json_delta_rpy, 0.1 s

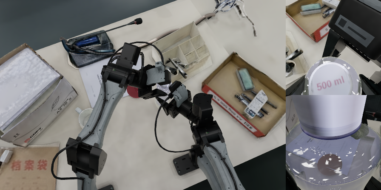R 267 -177 190, 85 40 -34, 42 -91 -1, 65. L 275 -172 244, -28 -74 -61, -94 34 2, 57. Camera 8 9 1082, 30 -11 -95, -36 -93 0

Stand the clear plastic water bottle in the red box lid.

{"right": {"position": {"x": -0.3, "y": 0.4, "z": -0.1}, "grip": 0.49}, "left": {"grip": 0.52}}
